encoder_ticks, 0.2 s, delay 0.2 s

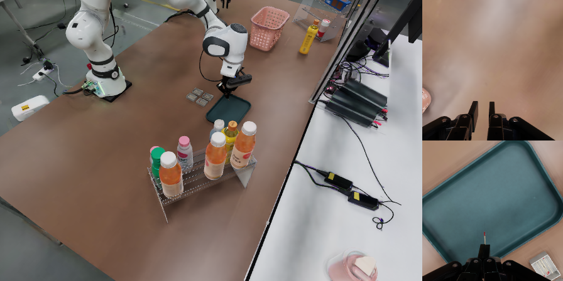R joints 23 29 -2 -112 1 140 56, 575 -302 74, -1 0 -100, -58 -82 0, 1. L joints -58 -9 4 -129 0 125 2, 320 124 292, 4 -7 -100, -80 -60 1, 18. Camera 888 -1139 884, -24 54 -81, 87 49 6
2306,2383,2021,779,2054,3637,2686,1,1389,1945,2098,575,2049,3466,2069,18

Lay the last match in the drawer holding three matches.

2306,2366,2021,760,2052,3645,2685,0,1389,1945,2098,575,2049,3466,2069,18
